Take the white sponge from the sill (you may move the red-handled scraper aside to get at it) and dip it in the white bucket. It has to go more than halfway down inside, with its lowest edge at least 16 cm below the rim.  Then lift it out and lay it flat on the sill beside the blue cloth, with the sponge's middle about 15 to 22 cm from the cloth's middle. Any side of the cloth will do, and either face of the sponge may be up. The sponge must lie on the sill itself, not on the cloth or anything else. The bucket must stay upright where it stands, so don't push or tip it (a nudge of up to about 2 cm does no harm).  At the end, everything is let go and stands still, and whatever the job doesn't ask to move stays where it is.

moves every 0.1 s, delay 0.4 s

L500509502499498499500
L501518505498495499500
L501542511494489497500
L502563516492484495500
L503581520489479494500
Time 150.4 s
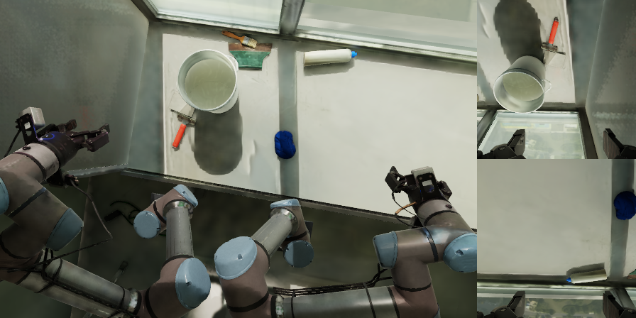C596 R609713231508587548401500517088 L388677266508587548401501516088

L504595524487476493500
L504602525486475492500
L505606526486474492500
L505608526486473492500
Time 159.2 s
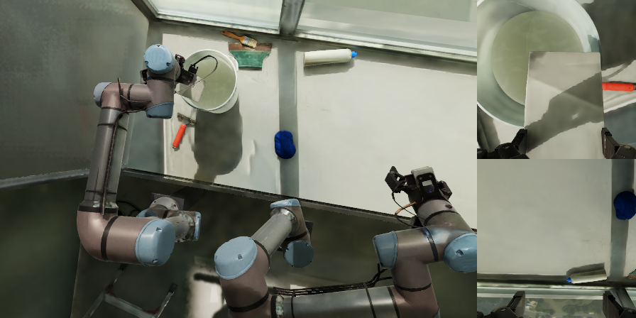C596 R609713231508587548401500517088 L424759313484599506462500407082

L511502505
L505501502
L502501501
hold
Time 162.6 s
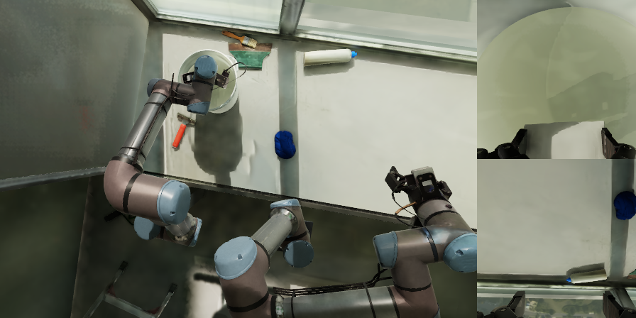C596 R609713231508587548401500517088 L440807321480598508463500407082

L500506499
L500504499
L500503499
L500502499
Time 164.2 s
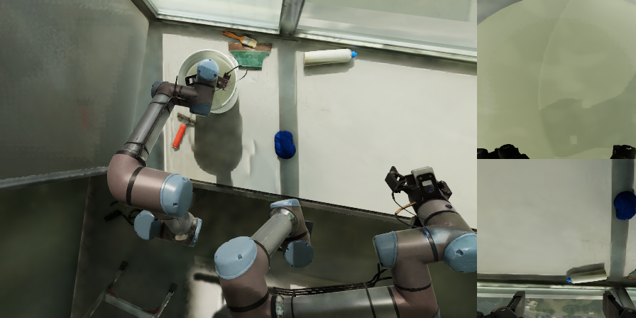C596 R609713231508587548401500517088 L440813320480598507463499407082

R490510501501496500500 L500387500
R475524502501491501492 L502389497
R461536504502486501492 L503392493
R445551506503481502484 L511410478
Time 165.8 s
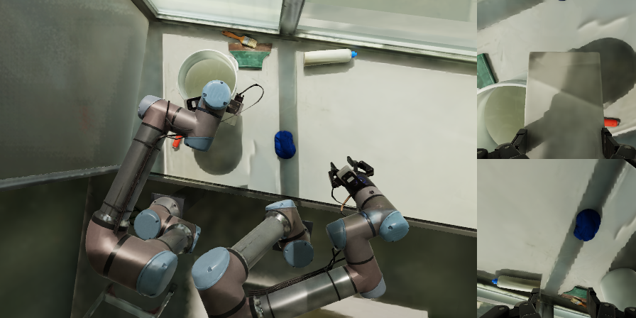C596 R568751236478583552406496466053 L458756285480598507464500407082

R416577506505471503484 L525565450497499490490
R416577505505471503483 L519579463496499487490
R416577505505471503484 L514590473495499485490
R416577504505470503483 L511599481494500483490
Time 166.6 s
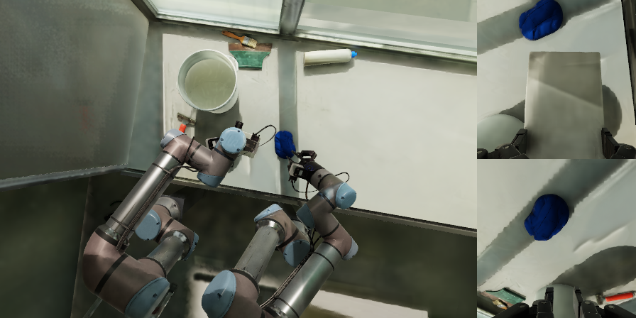C596 R529788240451577541433497426022 L474781255492600503466500406082

R433567505503481502490 L505609490494500482490
R439564507502486501500 L504602491495500485490
R444562508501491501500 L503595493496500488490
R450559510501495501500 L502580495497500492490
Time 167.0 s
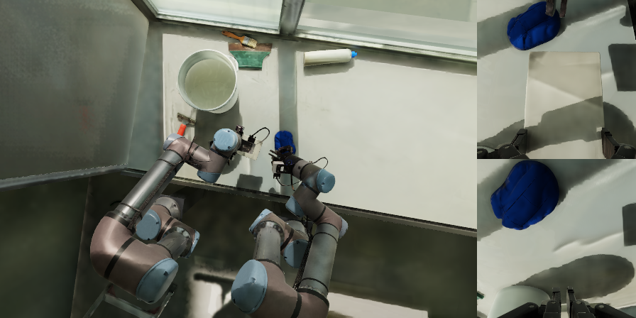C596 R510806242441575531452498412007 L475807252507600497466500406082

R455556511 L501567497498500495490
R462550510 L500549498499500497490
R467544509 L500535499
R473537508 L500522499
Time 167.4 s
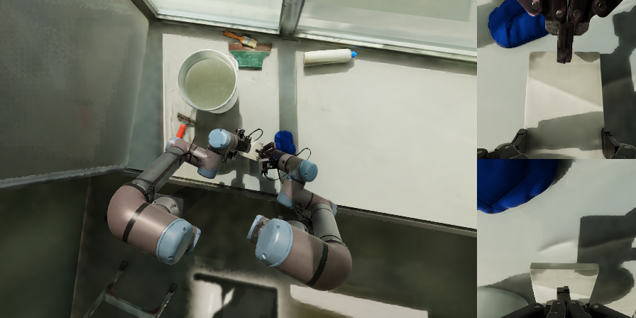C596 R495822244437573524464500407000 L477832250519598493466500406082

R478532506 L500512500
R483525505 L500506500
R487521504 L500503501
R491514502
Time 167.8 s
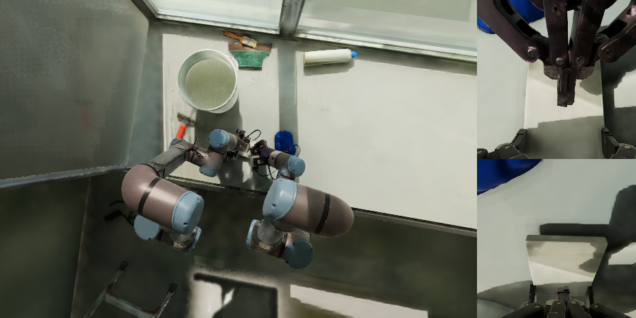C596 R486834246436573524466500406000 L477845249522597491466500406082

R494509501
R497505501
R498503500
hold
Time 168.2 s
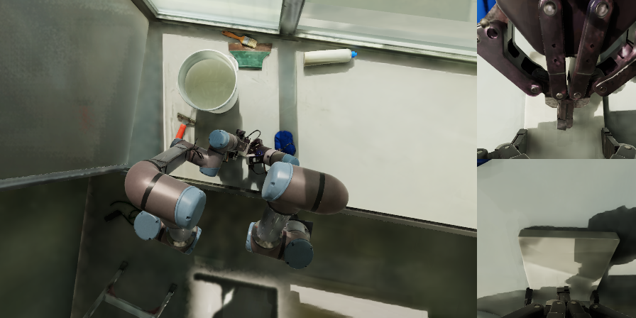C596 R481840248436573524466500406000 L477848249523597491466500406082

hold
hold
hold
hold
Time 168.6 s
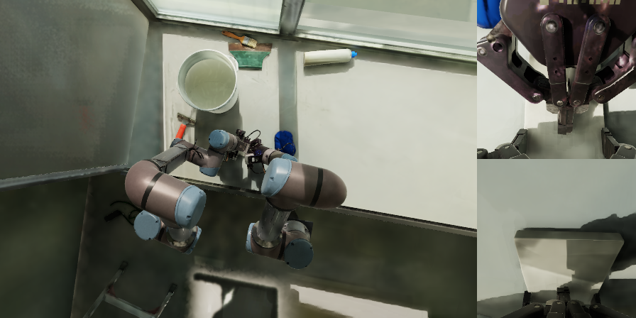C596 R480842248436573524466500406000 L477848249523597491466500406082

L500499500500500500514
L500499499500500500505
L499494500500500500505
L498489500500500500505
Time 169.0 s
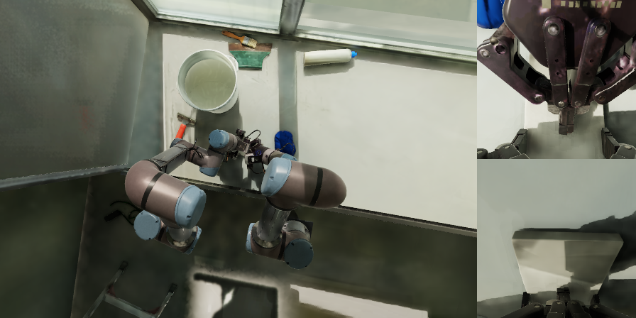C596 R480842248436573524465500406000 L477848249523597492466500406082

L497483500500500500505
L496478501
L487464504
L478451507
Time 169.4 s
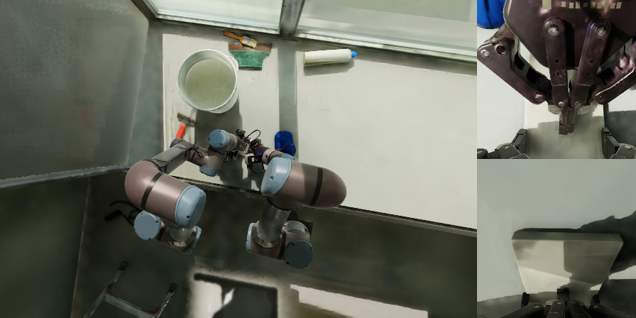C596 R480842248436573524465500406000 L477847249523597492466500406085

R505491499 L470441510
R509481498 L465435511
R516467495500499500514 L468443509
R522456493500499500510 L473453507
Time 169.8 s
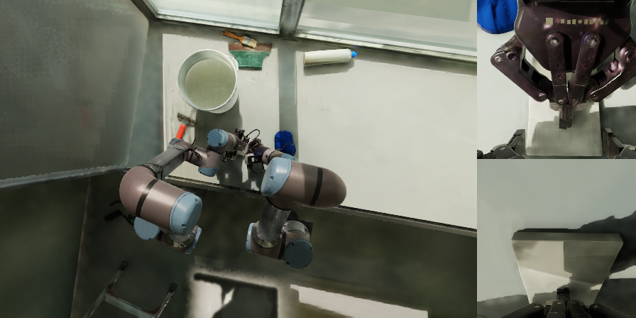C596 R480842248436573524465500406000 L475842250523597492466500406087

R530445489500499500540 L482469504
R536437487500500500540 L489481502
R538435485500500500540 L494490501
R539436485501500500540 L497495500
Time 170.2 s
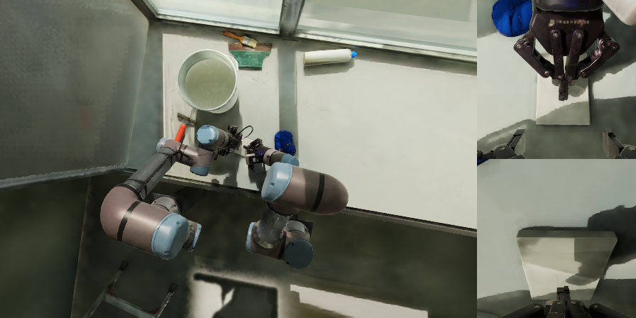C596 R482839247436573523465500406000 L468828253523597492466500406087

R532447486501500500540 L498498500
R526458489501500500540
R517473492500499500538
R510484495500499500536
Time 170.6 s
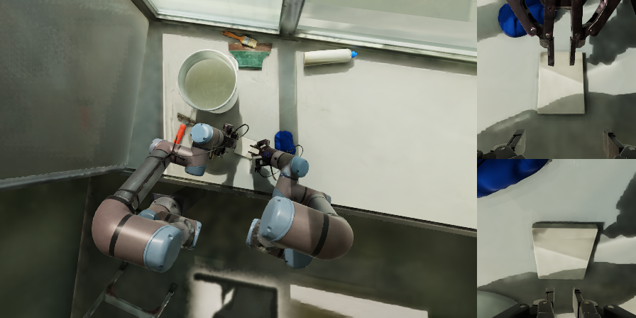C596 R490824245436573523466499406032 L465822254523597491466500406087

R506491497500499500525
R503495499501500500511
R502498500
hold
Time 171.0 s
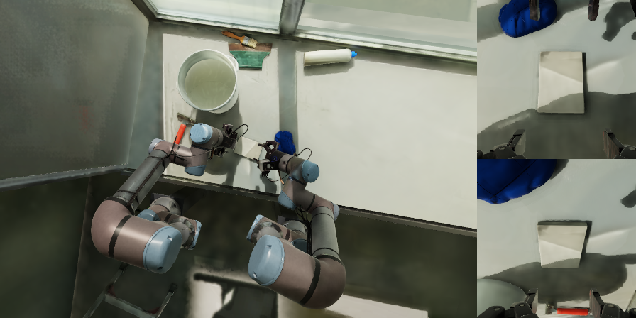C596 R497814242436573523465500406069 L464821254523597492466500406087

hold
hold
hold
hold
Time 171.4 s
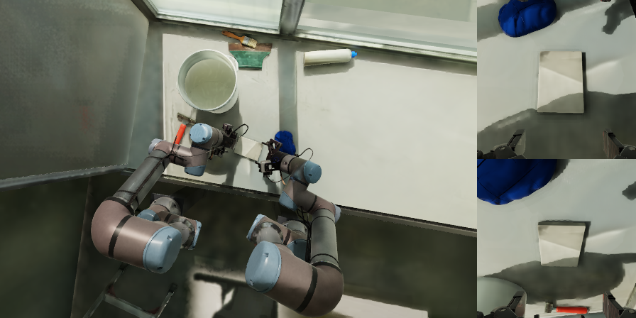C596 R498812242436573523466500406088 L464821254523597491466500406087

hold
hold
hold
hold
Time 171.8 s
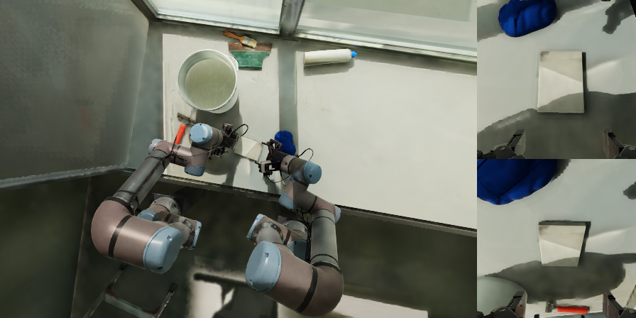C596 R498812242436573524466500406088 L464821254523597492466500406087

hold
hold
hold
hold
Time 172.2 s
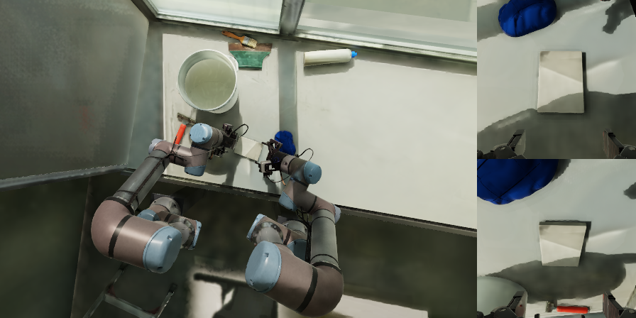C596 R498812242436573524466501406088 L464821254523597492466500406087

hold
hold
hold
hold
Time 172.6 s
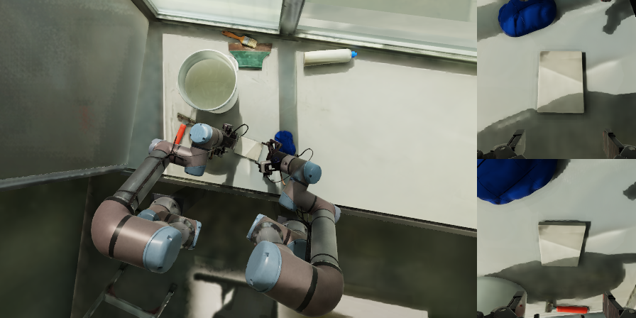C596 R498812242436573524466500406088 L464821254523597491466500406087

done
